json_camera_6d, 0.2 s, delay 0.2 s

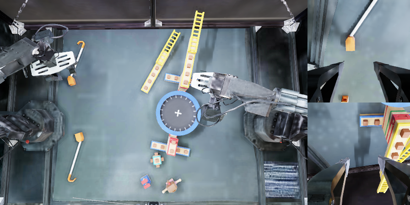R 194 -74 693, 8 -16 98, -98 -21 4, 44. L -326 -103 767, 3 17 98, 95 -31 3, 48. Camera 853, -1 -11 -99
{"right": {"position": [0.194, -0.074, 0.693], "rotation": [-0.197, 0.965, 0.176, -0.977, -0.207, 0.042], "gripper": 0.044}, "left": {"position": [-0.326, -0.103, 0.767], "rotation": [-0.308, -0.936, 0.172, 0.951, -0.308, 0.025], "gripper": 0.048}}

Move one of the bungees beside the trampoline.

{"right": {"position": [0.194, -0.074, 0.693], "rotation": [-0.195, 0.965, 0.175, -0.978, -0.206, 0.042], "gripper": 0.045}, "left": {"position": [-0.340, -0.102, 0.793], "rotation": [-0.309, -0.936, 0.167, 0.951, -0.307, 0.037], "gripper": 0.049}}
